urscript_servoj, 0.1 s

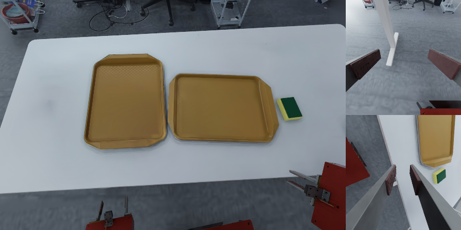R joints 145 -88 -109 -116 20 135 -40, 447 -214 114, 51 8 -86, 82 -32 46, 26. L joints -68 -90 103 -105 20 37 -22, 489 395 -164, 75 -1 -66, 1 -100 2, 94. Torso joints 583. Base. Camera 445 192 711, 41 -11 -90, -18 -98 4
servoj([2.5296, -1.5398, -1.9059, -2.0219, 0.3424, 2.3574, -0.6904]) # right
rq_move(184) # right
servoj([-1.1944, -1.5721, 1.8032, -1.8374, 0.3574, 0.6463, -0.3881]) # left
rq_move(0) # left
set_torso([0.583])
set_base([0.000, 0.000, 0.0000])

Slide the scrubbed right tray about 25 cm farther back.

set_base([0.010, -0.002, 0.0187])
